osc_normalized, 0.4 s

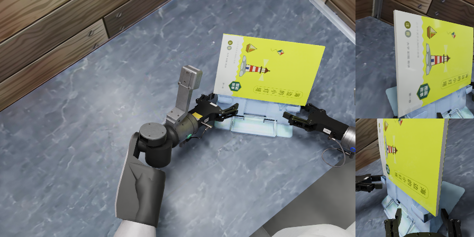R 254 -393 54, 90 26 -35, 5 -86 -51, 70. L 389 -251 60, 6 -87 -50, -90 -27 35, 70. Camera 184 52 965, 25 -19 -95, -60 -80 0

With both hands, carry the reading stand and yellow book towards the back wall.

[0.055, 0.016, -0.021, -0.009, -0.001, 0.005, 0.12, 0.005, -0.039, -0.022, 0.001, 0.008, -0.008, 0.13]
